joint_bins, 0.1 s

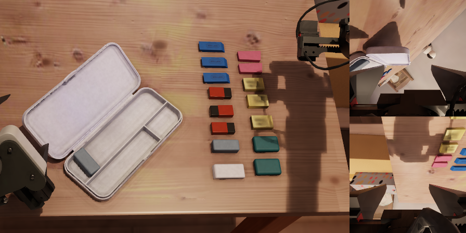R joints -12 96 64 -24 -5 -10, 414 -369 112, 54 -2 -84, 1 100 -2, 87. L joints -49 76 16 31 -26 32, 271 109 93, 84 -30 -46, 55 55 63, 87. Camera -22 4 696, 45 -16 -88, -6 -99 15

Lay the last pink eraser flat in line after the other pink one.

126 128 132 122 128 126 255 125 120 127 120 125 126 255
